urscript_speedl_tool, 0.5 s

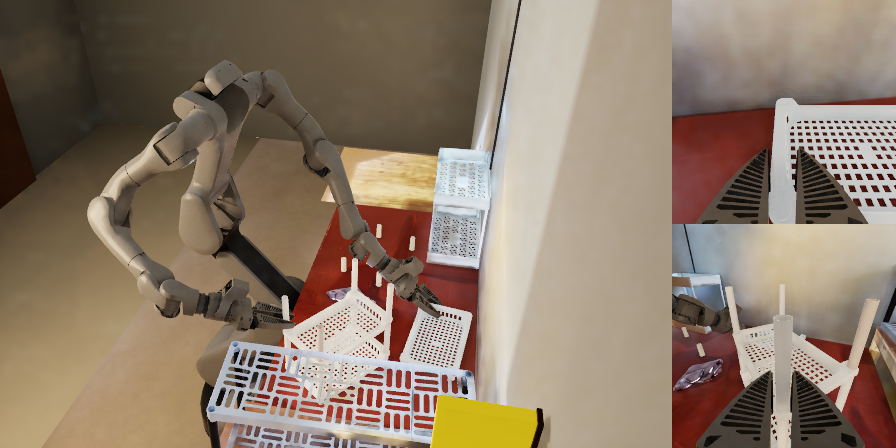R -134 1179 1239, 91 39 15, 16 -1 -99, 25. L 344 1369 1489, 75 60 -27, -34 0 -94, 34. Camera 1398, 0 56 83, 100 0 0

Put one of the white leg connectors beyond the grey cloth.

speedl(in_tool([-0.001, -0.001, 0.001, 0.01, 0.00, 0.00]), a=5) # right
rq_move(148) # right
speedl(in_tool([-0.001, 0.000, 0.001, 0.00, 0.00, 0.00]), a=5) # left
rq_move(136) # left
